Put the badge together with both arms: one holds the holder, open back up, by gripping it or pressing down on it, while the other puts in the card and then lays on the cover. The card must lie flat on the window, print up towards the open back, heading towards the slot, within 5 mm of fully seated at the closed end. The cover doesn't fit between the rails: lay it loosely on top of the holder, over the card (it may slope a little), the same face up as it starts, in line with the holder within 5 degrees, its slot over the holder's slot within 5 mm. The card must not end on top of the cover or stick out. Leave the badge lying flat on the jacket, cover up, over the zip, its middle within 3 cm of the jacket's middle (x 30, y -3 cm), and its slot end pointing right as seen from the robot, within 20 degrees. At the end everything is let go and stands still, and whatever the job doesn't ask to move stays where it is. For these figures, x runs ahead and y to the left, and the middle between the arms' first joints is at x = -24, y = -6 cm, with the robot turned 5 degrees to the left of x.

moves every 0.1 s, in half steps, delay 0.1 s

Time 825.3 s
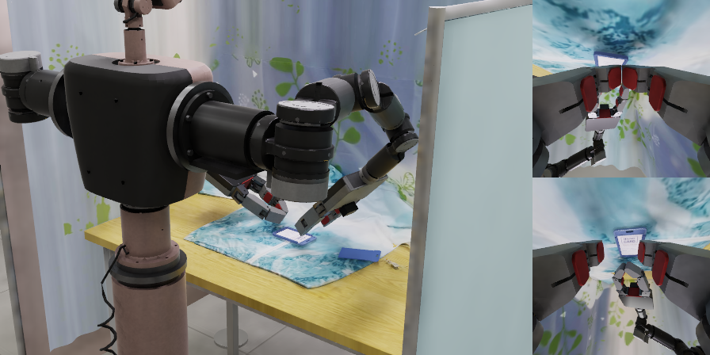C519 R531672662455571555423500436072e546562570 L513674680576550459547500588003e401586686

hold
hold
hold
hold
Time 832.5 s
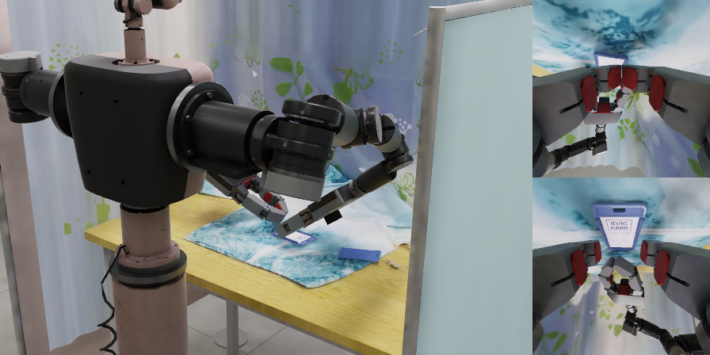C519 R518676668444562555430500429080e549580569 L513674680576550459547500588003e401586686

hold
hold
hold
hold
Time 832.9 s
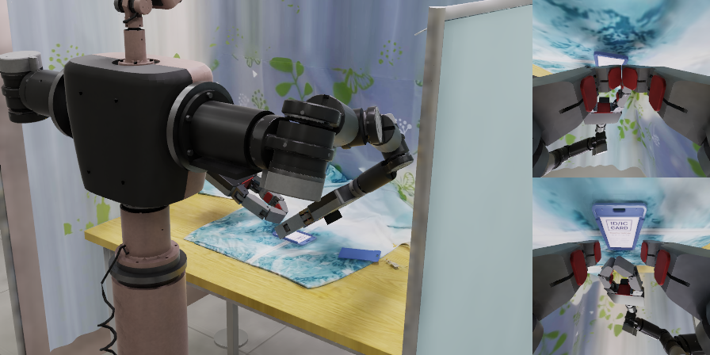C519 R518676668444562555430500429081e549580569 L513674680576550459547500588003e401586686

hold
hold
hold
hold
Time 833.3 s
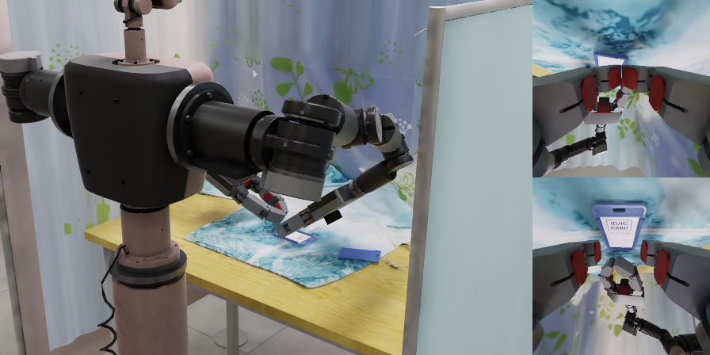C519 R518676668444562555430500429080e549580569 L513674680576550459547500588003e401586686

hold
hold
hold
hold
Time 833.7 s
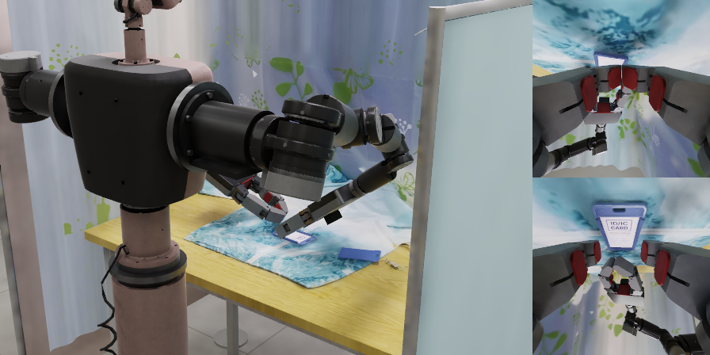C519 R518676668444562555430500429081e549580569 L513674680576550459547500588003e401586686

hold
hold
hold
hold
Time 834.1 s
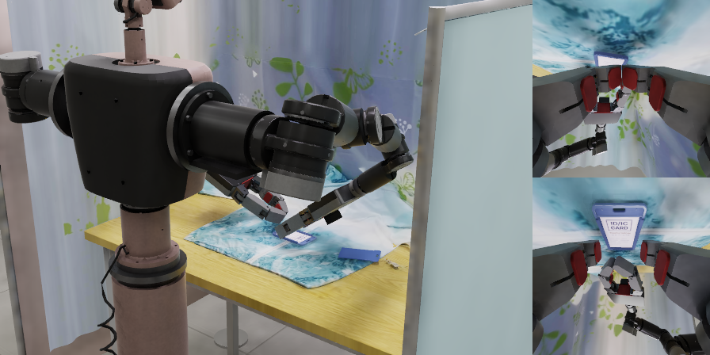C519 R518676668444562555430500429080e549580569 L513674680576550459547500588003e401586686

hold
hold
hold
hold
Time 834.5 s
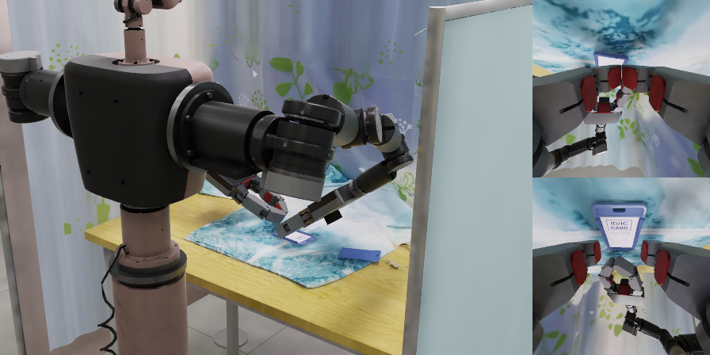C519 R518676668444562555430500429081e549580569 L513674680576550459547500588003e401586686

hold
hold
hold
hold
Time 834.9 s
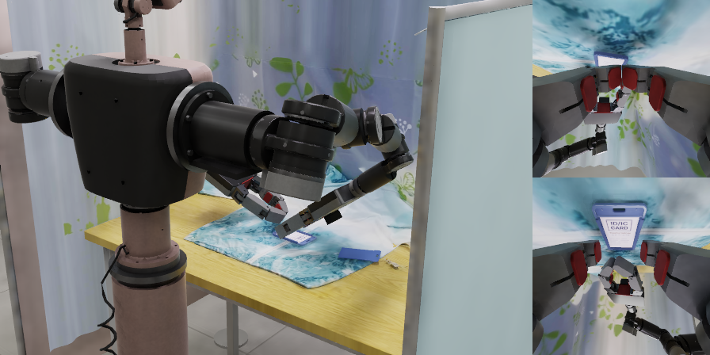C519 R518676668444562555430500429080e549580569 L513674680576550459547500588003e401586686

hold
hold
hold
hold
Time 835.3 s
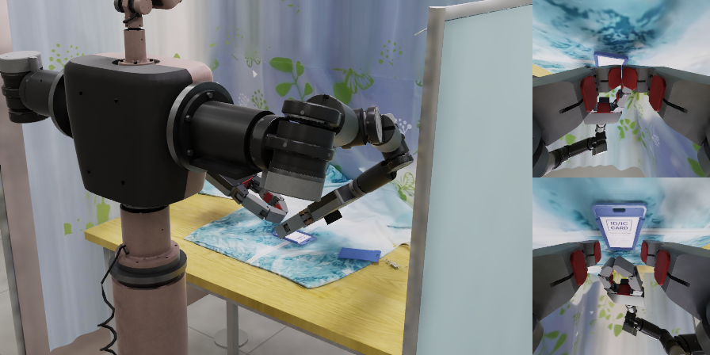C519 R518676668444562555430500429081e549580569 L513674680576550459547500588003e401586686

hold
hold
hold
hold
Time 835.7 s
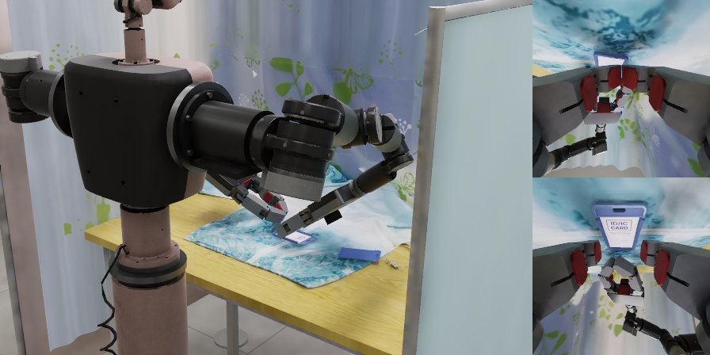C519 R518676668444562555430500429080e549580569 L513674680576550459547500588003e401586686

hold
hold
hold
hold
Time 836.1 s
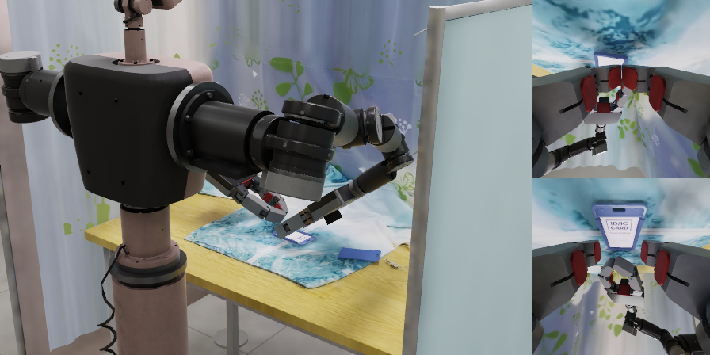C519 R518676668444562555430500429081e549580569 L513674680576550459547500588003e401586686

hold
hold
hold
hold
